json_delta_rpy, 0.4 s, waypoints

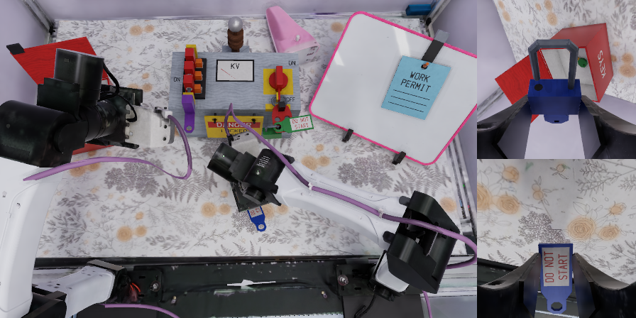R 184 -11 89, 21 8 -98, 29 -96 -2, 33. L 315 253 307, 50 -15 -86, -85 14 -51, 42. Camera 22 27 893, 31 -1 -95, -3 -100 0

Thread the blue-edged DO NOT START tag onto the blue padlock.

{"right": {"position": {"x": 0.4, "y": 33.8, "z": 1.6}, "rotation": {"roll": -3.6, "pitch": -6.2, "yaw": -23.1}, "grip": 0.26}, "left": {"position": {"x": 4.3, "y": 3.5, "z": 17.5}, "rotation": {"roll": -1.0, "pitch": -3.3, "yaw": 0.7}, "grip": 0.34}}
